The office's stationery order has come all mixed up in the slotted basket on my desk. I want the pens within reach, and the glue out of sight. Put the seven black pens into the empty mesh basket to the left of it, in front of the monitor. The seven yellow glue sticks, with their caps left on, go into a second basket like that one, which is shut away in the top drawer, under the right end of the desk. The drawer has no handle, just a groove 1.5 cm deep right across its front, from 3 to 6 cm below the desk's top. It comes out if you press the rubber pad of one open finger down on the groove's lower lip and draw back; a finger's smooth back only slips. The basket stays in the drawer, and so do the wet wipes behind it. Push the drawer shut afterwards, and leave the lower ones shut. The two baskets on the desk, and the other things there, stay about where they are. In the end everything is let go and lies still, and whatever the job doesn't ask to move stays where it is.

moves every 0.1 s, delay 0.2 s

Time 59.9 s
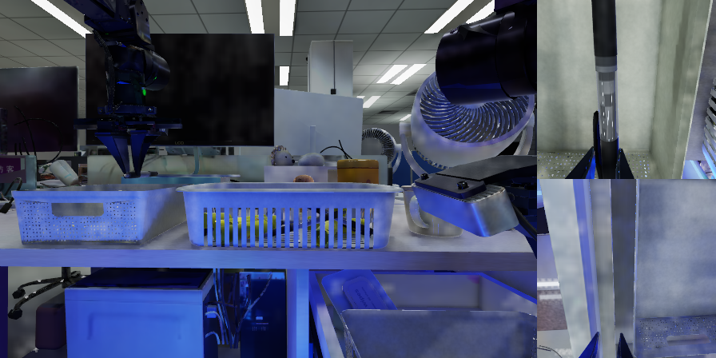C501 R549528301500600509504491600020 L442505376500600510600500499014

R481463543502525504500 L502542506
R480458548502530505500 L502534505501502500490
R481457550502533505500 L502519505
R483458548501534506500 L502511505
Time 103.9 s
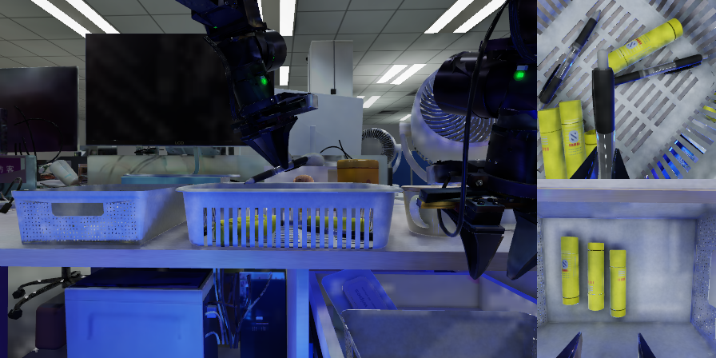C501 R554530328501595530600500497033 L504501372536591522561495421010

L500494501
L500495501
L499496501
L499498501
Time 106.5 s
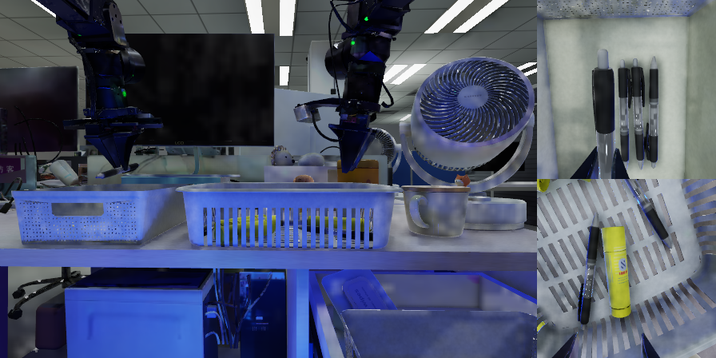C501 R530503375487598515541491591037 L430502389501596529600500497009

R499502498 L497502499
R500501499 L497502500
R500501499 L498501500
L498501500
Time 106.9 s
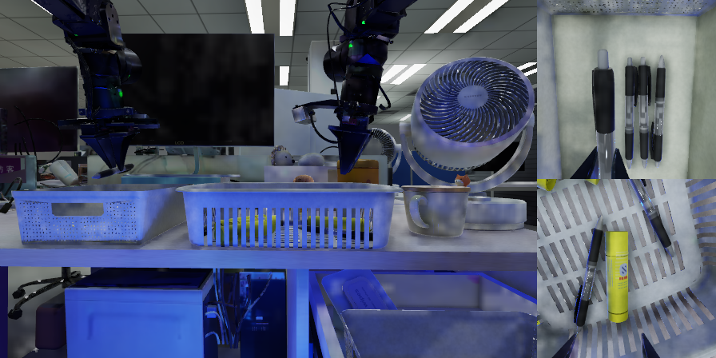C501 R529503375486598515538492592037 L429502389501596528600500498009

hold
hold
hold
hold
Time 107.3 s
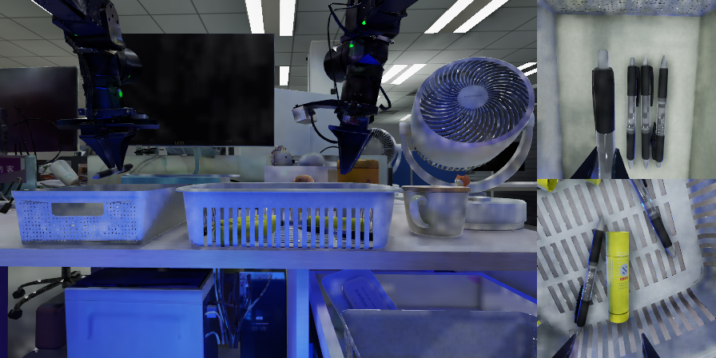C501 R529503375486598514538492592037 L429502389500596528600500499009

R499507501 L500508501
R498514503 L500516502
R495527507 L500531503
R493538511 L500541504
R492541511 L500540505
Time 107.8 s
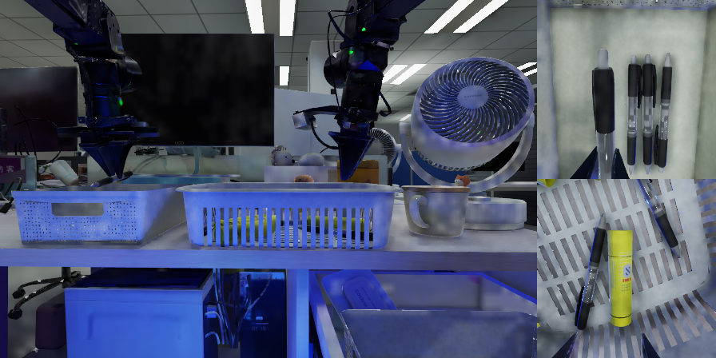C501 R529507375486598513538493592037 L429507388500596527600500499009

R493538510 L500533505
R494527508 L500521505
R495520507 L500514503
R496511505 L500507502
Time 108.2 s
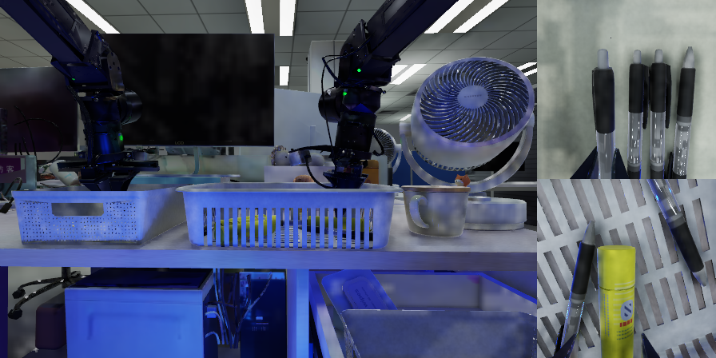C501 R528522377486598512537494593037 L429521388500596527600500499009

R497506504 L500505501
R498503503 L501503500499501500514
R499502502 L501503500499501500511
R499501502 L500502500499501500507
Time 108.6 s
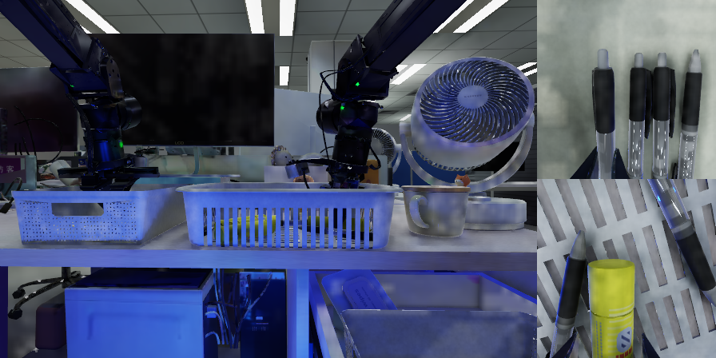C501 R527526378485598513537493593037 L429523389500596529600500499011

R499501502 L500500500
R499501502501501500462 L501488500
R499501502501501500463 L501476501
R500500501501501500477 L500461499
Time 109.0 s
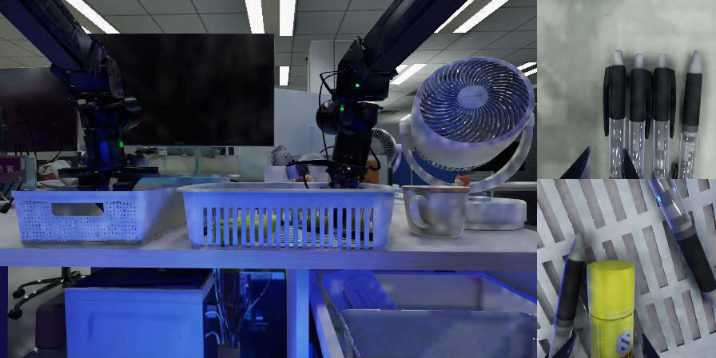C501 R527526378485598513537493592030 L429522389500596528600500499019

R500500501500500500477 L500451497
R500495501500500500477 L500461494
R500490500 L500475492
R501475499 L500492492497501500500
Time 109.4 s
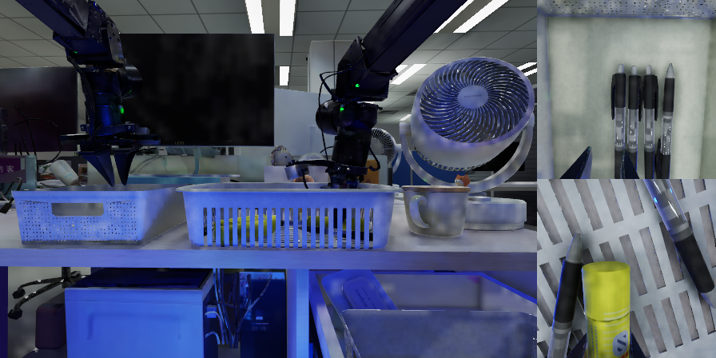C501 R526526379485598514538493592023 L429504391500595531600500499019

R502462498501500500490 L501499496
R504453496502500501490 L501502498
R505448493
R505456494502500501490
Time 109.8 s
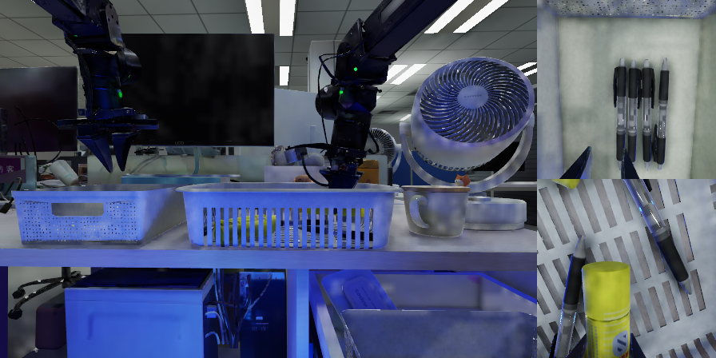C501 R526516379485598515538492592023 L429502389500596528600501499019

R504470493
R503486494
R501493496
R501495498
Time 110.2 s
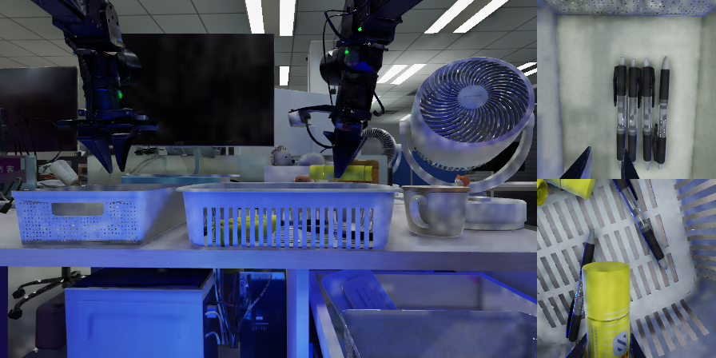C501 R527504378485597517539490592023 L429502389500596528600501498019

R501495498
R501495499
R501495499
R500495499
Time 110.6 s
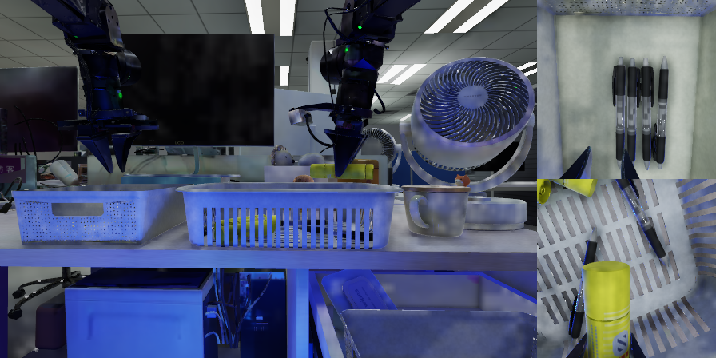C501 R528504378485597517539491592023 L429502389500596528600500498019

R500497499
R500498500
hold
hold
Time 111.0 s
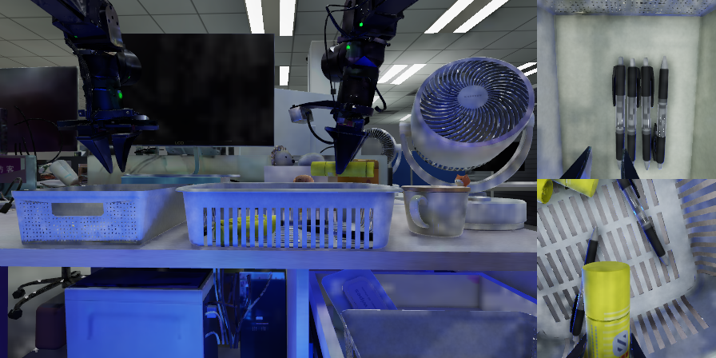C501 R528503377484597517539490592023 L429502389500596528600500498019

hold
R504499498500504500490 L506499501500503500500
R507497495500507500490 L512499503501507500500
R517492488500517501490 L528498505503518500500
R525489482501525501490 L543499507504527499500
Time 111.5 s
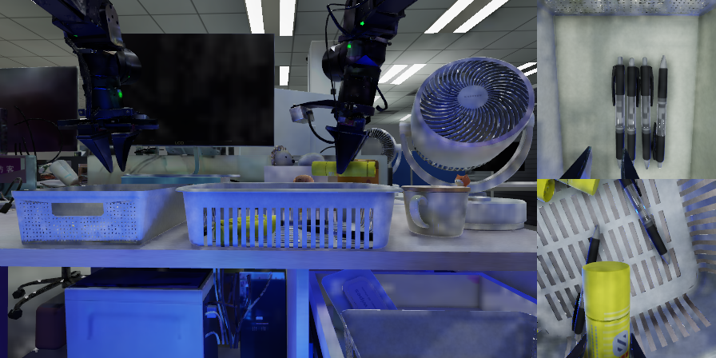C501 R528503376484597516540491591023 L430502389501596529600500496019

R534486470502534502490 L561498508508538499500
R539486461502539503490 L570498506510545499500
R539488453502541504490 L575500502513548500500
R538492449503540504490 L576502499514548500500
